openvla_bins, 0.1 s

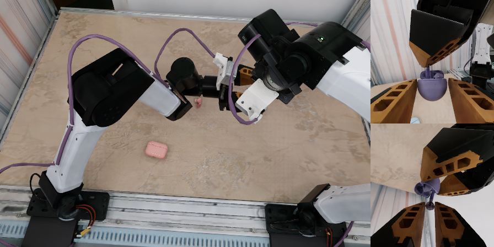R 201 -101 604, 19 -8 98, -76 -64 10, 15. L 178 -82 638, 96 10 -26, -21 89 -40, 49. Camera 716, 2 -48 -87

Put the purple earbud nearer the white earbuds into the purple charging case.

128 128 128 128 128 128 29 128 128 128 128 128 128 124
